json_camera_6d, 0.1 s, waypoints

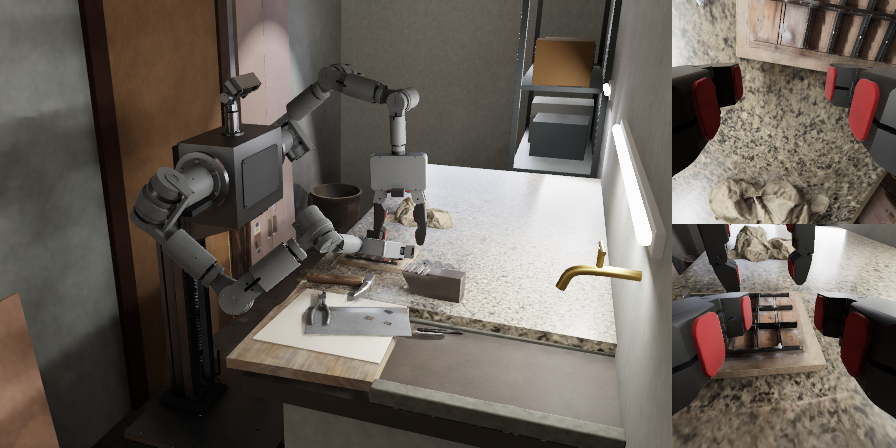R 180 77 1958, 45 7 89, 88 13 -46, 86. L 213 50 2091, 6 94 34, -96 -4 28, 106. Camera 798, 0 -94 -34
{"right": {"position": [0.180, 0.077, 1.958], "rotation": [0.147, -0.989, 0.008, 0.881, 0.127, -0.456], "gripper": 0.086}, "left": {"position": [0.213, 0.050, 2.091], "rotation": [-0.274, 0.341, -0.900, -0.960, -0.040, 0.277], "gripper": 0.106}}

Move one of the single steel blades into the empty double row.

{"right": {"position": [0.174, 0.069, 1.954], "rotation": [0.143, -0.990, 0.001, 0.883, 0.128, -0.451], "gripper": 0.106}, "left": {"position": [0.211, 0.054, 2.092], "rotation": [-0.274, 0.344, -0.898, -0.960, -0.047, 0.275], "gripper": 0.106}}
